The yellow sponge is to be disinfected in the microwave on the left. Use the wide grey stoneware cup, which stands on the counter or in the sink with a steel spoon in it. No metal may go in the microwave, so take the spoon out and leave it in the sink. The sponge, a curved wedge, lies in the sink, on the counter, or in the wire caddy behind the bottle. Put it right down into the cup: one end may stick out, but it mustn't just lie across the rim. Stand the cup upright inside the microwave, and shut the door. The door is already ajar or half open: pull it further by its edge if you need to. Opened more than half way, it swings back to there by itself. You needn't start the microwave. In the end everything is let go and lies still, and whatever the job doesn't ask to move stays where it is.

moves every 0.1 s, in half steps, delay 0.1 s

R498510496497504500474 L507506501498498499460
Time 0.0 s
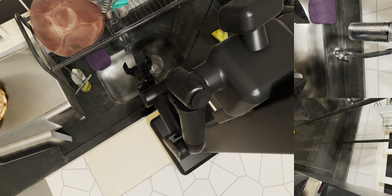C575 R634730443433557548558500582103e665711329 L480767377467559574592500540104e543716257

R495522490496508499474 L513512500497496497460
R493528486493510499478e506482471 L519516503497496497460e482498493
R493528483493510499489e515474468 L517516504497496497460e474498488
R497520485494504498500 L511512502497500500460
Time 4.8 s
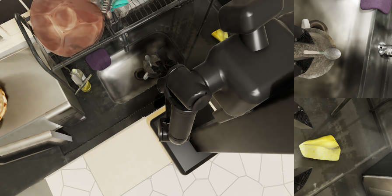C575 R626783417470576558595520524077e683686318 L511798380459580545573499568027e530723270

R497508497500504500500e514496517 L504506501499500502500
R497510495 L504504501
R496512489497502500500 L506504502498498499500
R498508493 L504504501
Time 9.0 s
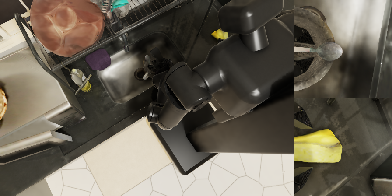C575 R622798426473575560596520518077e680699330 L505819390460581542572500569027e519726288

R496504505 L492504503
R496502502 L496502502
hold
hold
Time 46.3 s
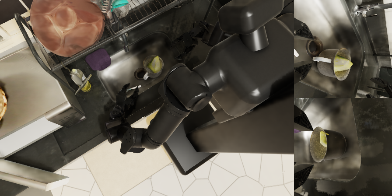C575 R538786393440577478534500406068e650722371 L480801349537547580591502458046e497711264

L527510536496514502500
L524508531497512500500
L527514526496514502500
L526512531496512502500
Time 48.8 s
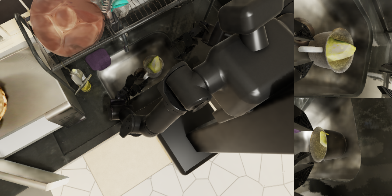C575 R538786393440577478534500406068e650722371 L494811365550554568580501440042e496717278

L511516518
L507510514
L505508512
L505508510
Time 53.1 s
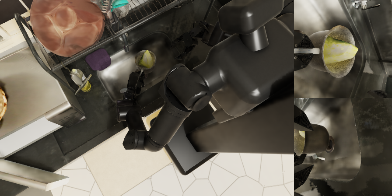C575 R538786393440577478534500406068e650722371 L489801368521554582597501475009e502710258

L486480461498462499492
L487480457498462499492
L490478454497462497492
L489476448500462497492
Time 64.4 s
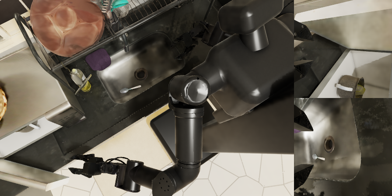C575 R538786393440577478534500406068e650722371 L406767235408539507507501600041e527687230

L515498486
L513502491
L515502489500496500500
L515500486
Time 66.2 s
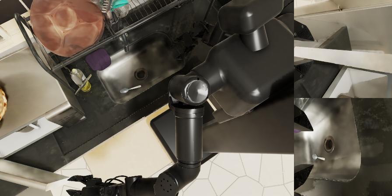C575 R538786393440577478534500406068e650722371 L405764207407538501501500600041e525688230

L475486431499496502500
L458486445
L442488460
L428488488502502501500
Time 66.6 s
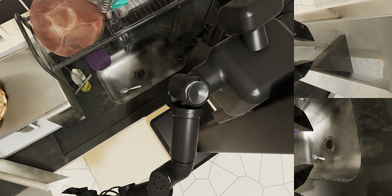C575 R538786393440577478534500406068e650722371 L398762195407538500500500600041e516690233

L424488506
L431490530502504501500
L443492548502508501500
L473496561500510500500
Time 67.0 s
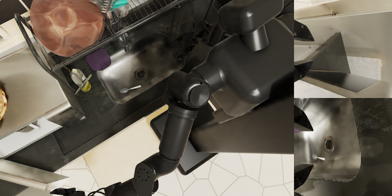C575 R538786393440577478534500406068e650722371 L386761199407537503503500600041e507691237

L494498571500508500500
L511500573500510500500
L519500567500510500500
L516500567498508499500
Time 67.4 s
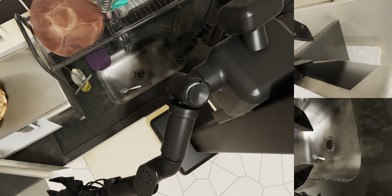C575 R538786393440577478534500406068e650722371 L385760214407537509509500600041e510689234

L515502568498508499500
L509500572500508500500e526502494
L508502570500508500500e524506497
L501496569502506501500
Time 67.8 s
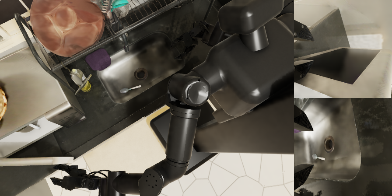C575 R538786393440577478534500406068e650722371 L387760228408537513515501599041e515688232

L498498572502506501500
L497502574501508498500
L495504573501508498500
L490500573500508500500
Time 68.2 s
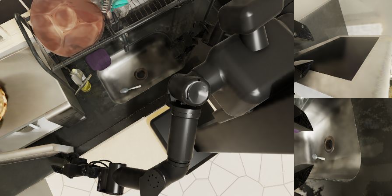C575 R538786393440577478534500406068e650722371 L387760241409537517519500598041e515688232

L486500575500508500500
L481498576500508500500
L478498574500508500500
L484498549
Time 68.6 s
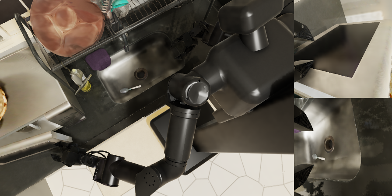C575 R538786393440577478534500406068e650722371 L384760255410538522523500597041e512689233

L486498541
L487500539500504500500
L486498544
L489496528e496510507
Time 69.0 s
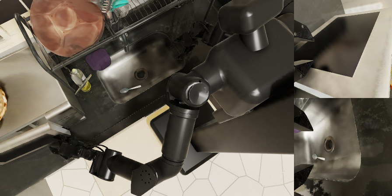C575 R538786393440577478534500406068e650722371 L381760262410538524526500597041e510690235

L492498522e498510509
L490496518502502501500
L491498519
L491500516
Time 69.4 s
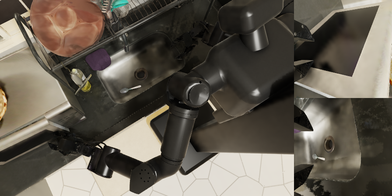C575 R538786393440577478534500406068e650722371 L380760266411537525527500596041e509691236

L494500510
L494500510
L492500512
L491500516
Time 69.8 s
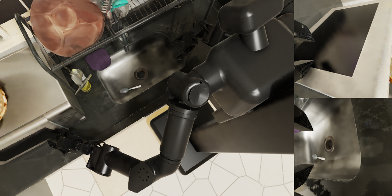C575 R538786393440577478534500406068e650722371 L379760268411537525527500596041e508691236

L495498512500502500500
L498498506
hold
hold
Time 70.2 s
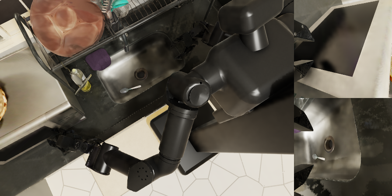C575 R538786393440577478534500406068e650722371 L379760269411538525527500596041e508691236

hold
L512492495
L529486488
L544482477
L547486470
L532490475
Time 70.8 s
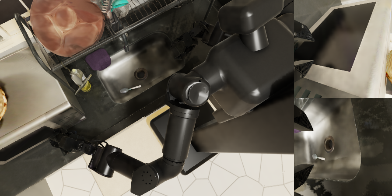C575 R538786393440577478534500406068e650722371 L385757267411537527529500596041e512688233

L528492480
L526490483
L527492481
L523492483
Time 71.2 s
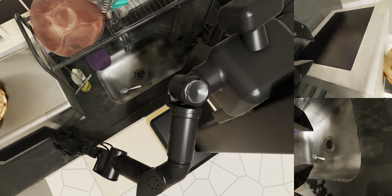C575 R538786393440577478534500406068e650722371 L390755265411537527529500596041e517685230

L513496488
L510496488
L512494489
L513494488
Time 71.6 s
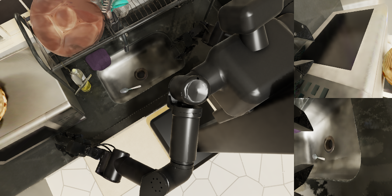C575 R538786393440577478534500406068e650722371 L392754264411537527529500596041e519683229

L515496489
L515494489
L509496489
L505498491
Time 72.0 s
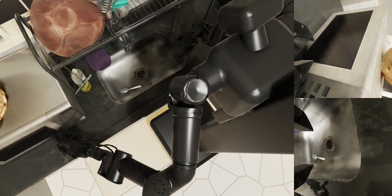C575 R538786393440577478534500406068e650722371 L395753262411538526529500596041e521682228

L502500494
L501500496
L501500496
L501500496
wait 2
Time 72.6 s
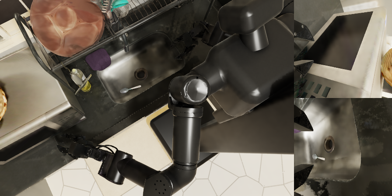C575 R538786393440577478534500406068e650722371 L395753262411537526528500596041e521682228

hold
hold
hold
hold
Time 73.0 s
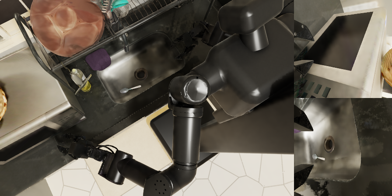C575 R538786393440577478534500406068e650722371 L395753262411537526528500596041e522682228

hold
hold
hold
hold
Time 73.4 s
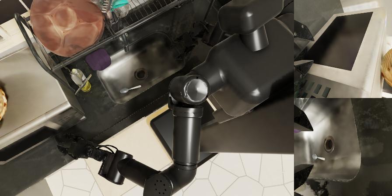C575 R538786393440577478534500406068e650722371 L395753262411537526528500596041e522682228

hold
hold
hold
hold
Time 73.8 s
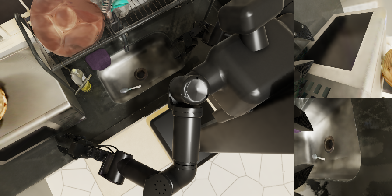C575 R538786393440577478534500406068e650722371 L395753262411537526528500596041e522682228

done
